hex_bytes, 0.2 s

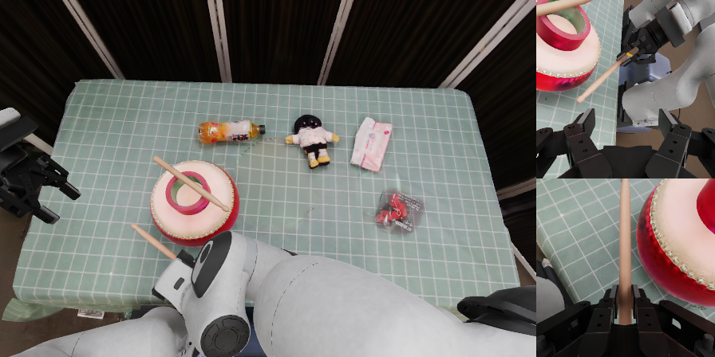R -179 748 40, -39 86 32, 57 -5 82, 15. L -403 583 156, 60 63 -49, 1 -62 -78, 70. Camera 874, 1 94 35, 100 -1 0

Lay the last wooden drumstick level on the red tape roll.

8C38576BB81880782EFE97E78057F079F8BD7402C9
